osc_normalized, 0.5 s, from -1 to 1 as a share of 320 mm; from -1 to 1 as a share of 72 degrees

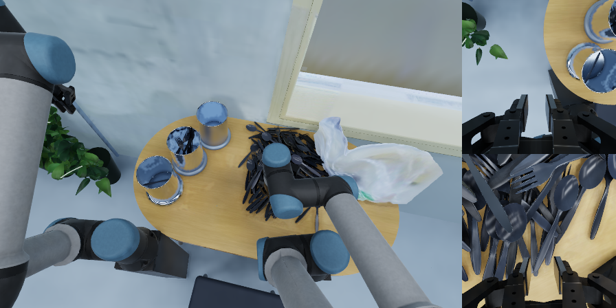R 183 -182 99, -12 -15 -98, -50 -85 19, 25. L 300 439 441, -2 0 -100, -18 -98 0, 20. Camera -109 -30 975, 48 2 -88, 5 -100 1

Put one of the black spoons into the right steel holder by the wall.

[-0.027, -0.002, -0.072, 0.037, -0.031, -0.198, 0.40, 0.000, 0.000, 0.000, 0.000, 0.000, 0.000, 0.53]
